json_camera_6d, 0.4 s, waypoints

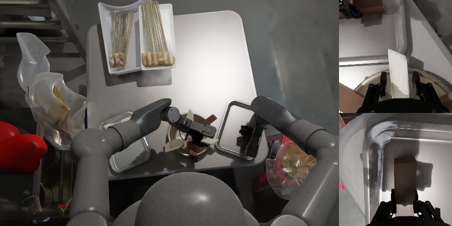R 344 99 1357, -2 42 91, -97 -24 9, 23. L 158 113 1319, 66 43 61, -38 90 -22, 40. Camera 1347, -1 -30 -95
{"right": {"position": [0.344, 0.099, 1.357], "rotation": [-0.254, 0.873, -0.416, -0.967, -0.239, 0.089], "gripper": 0.023}, "left": {"position": [0.158, 0.113, 1.319], "rotation": [0.645, 0.089, -0.759, -0.381, 0.898, -0.219], "gripper": 0.040}}

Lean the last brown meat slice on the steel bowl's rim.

{"right": {"position": [0.343, 0.087, 1.320], "rotation": [-0.304, 0.853, -0.424, -0.952, -0.287, 0.105], "gripper": 0.014}, "left": {"position": [0.155, 0.102, 1.285], "rotation": [0.657, 0.114, -0.745, -0.400, 0.891, -0.216], "gripper": 0.040}}
